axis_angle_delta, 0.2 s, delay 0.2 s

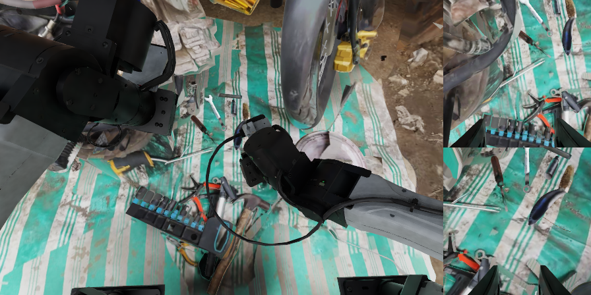R 324 -6 220, 60 26 -76, 40 -92 1, 30. L 354 185 364, 43 -7 -90, -23 -97 -4, 53. Camera 133 76 715, 39 -2 -92, -3 -100 1

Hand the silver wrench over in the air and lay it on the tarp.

right position: -0.4 -0.4 -1.0; rotation: -0.62 0.78 -0.04 1.1; gripper: 3.1
left position: 0.0 0.0 0.0; gripper: 5.4
